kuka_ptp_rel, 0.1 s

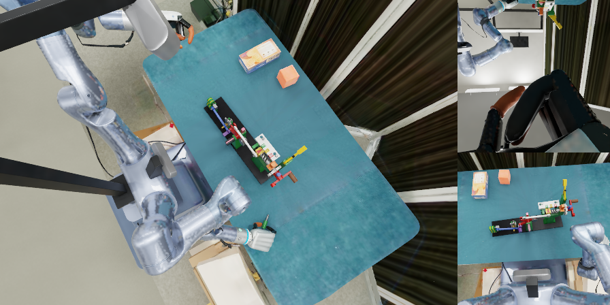R joints 80 -112 -41 -108 36 87 53, 292 -369 10, 62 46 -63, 60 -80 1, 21, tips -35 95 112, -58 114 139, -43 77 79, -57 76 66, -73 78 56. L joints -33 -18 14 -108 -80 -76 -269, 332 305 402, 11 -99 -3, 99 11 1, 24, tips 13 95 118, 35 122 141, 30 83 80, 44 81 69, 59 84 56. Camera 197 -224 1051, 12 20 -97, 87 -50 0

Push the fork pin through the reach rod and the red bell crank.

R: PTP_REL {A1 -0.01, A2 -0.05, A3 0.19, A4 0.32, A5 0.08, A6 -0.06, A7 -0.28}
R: GRIP(14.4)
R: SET_index({index_x 0.2, index_y -1.0, index_z -0.4})
L: GRIP(27.7)
